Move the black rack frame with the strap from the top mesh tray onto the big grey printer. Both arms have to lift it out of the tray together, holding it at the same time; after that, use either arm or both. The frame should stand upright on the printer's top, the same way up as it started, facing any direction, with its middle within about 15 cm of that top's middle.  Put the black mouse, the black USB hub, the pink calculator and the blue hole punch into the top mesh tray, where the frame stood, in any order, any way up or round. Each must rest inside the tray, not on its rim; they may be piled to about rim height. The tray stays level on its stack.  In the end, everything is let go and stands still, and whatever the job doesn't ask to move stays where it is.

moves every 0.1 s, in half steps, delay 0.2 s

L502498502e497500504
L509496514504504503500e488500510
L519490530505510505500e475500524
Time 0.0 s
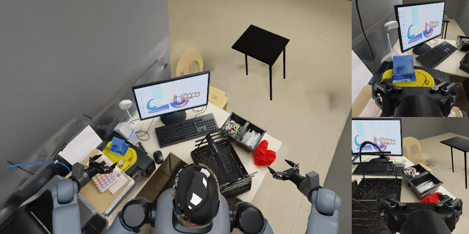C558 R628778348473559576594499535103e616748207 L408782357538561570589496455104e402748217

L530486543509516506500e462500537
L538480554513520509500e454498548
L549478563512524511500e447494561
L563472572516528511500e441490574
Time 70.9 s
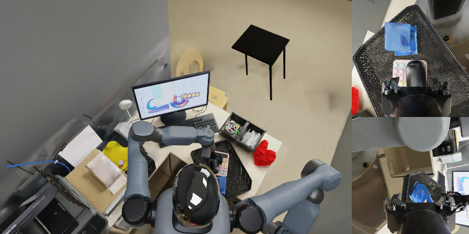C558 R576826301439554558470416546080e644715310 L558834363528594482407531520075e452733366

L502468502
L502476500
L500488502
L500494500
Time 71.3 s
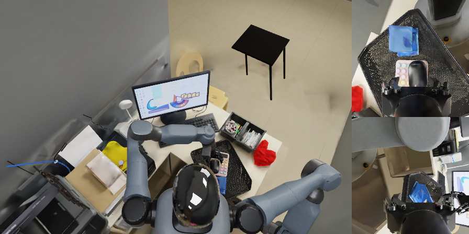C558 R576826301439554558470416546080e644715310 L558829363528594482407531520075e451731367

hold
hold
hold
hold
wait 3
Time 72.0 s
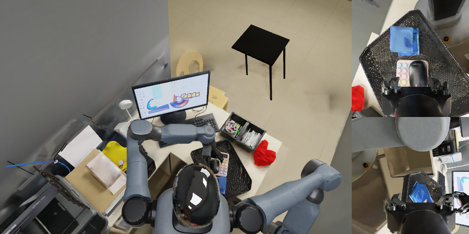C558 R576826301439554558470416546080e644715310 L558828363528594482407531520075e451730367

L444500546506496509500e470480496
L336490620518484524500e417444486
L310482636519480526500e402436479
L401486566509490514500e452466486
L483498505
L501502494
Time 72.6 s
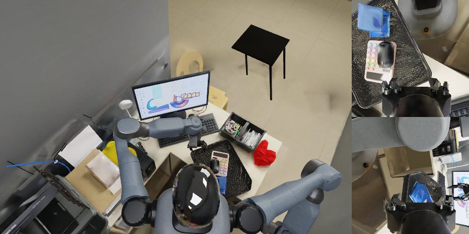C558 R576826301439554558470416546080e644715310 L532825383517598493402517513075e438721364

hold
hold
L449518531501490506500e481498494
L316550598502464521500e431490476
L155578646503434537500e379484452
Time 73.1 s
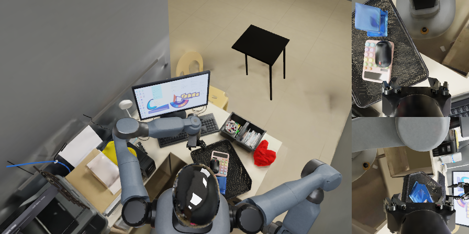C558 R576826301439554558470416546080e644715310 L529826384515599494402515512075e435720363

L255550596501452527500e418490463
L230542555499452526500e421492456
L169542526498442530500e404490438
L246532515499456524500e428496453
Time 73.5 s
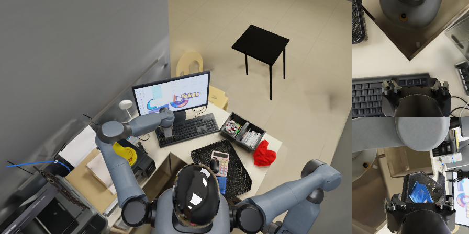C558 R576826301439554558470416546080e644715310 L477837404497600496402496479075e419718356

L384510498498480512500e472498478
L455500501499492504500e489498492
L467502500500494502500
hold
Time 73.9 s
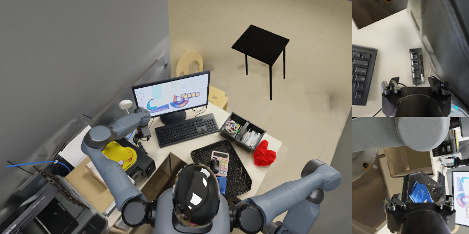C558 R576826301439554558470416546080e644715310 L435843405484598492412482455075e407717349

L502498502
L502498502
L501498504
hold
hold
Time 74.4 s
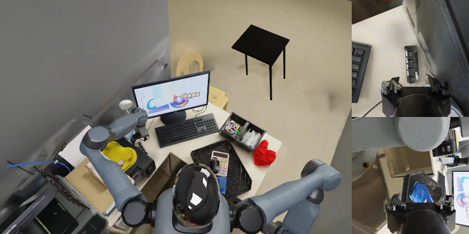C558 R576826301439554558470416546080e644715310 L433843405484598492413482454075e406717348

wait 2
L501512496500502500507
L499524494500504500507
L498528489500504502505
L498524489
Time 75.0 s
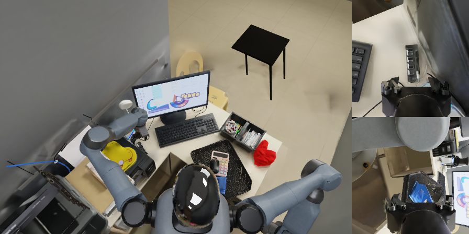C558 R576826301439554558470416546080e644715310 L433844406484598493413483455079e406718348

L500524490
L498526491
L496524491
L495514495
